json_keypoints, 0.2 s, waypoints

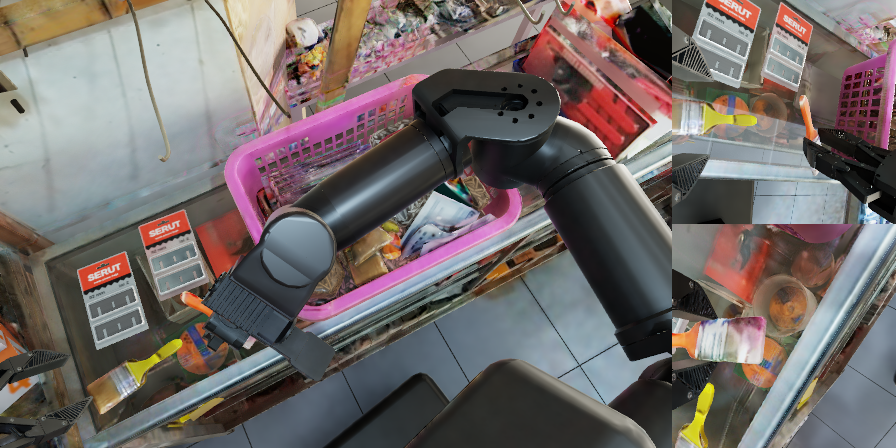R 397 109 71, 30 22 -93, -42 91 8, 35. L 426 320 128, 2 -64 -77, -100 -3 0, 66. Camera 179 48 840, 30 -21 -93, -58 -82 0
{"right": {"points": [361.2, 83.5, 182.6, 408.9, 84.6, 69.1, 386.0, 134.4, 73.3]}, "left": {"points": [423.4, 396.5, 220.5, 382.7, 318.3, 128.4, 468.8, 321.0, 128.3]}}

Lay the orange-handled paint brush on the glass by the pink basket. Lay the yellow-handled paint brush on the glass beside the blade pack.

{"right": {"points": [361.9, 89.9, 149.1, 409.5, 91.1, 37.4, 390.7, 124.3, 36.2]}, "left": {"points": [423.2, 396.5, 220.3, 382.3, 318.3, 128.2, 469.0, 321.1, 128.2]}}
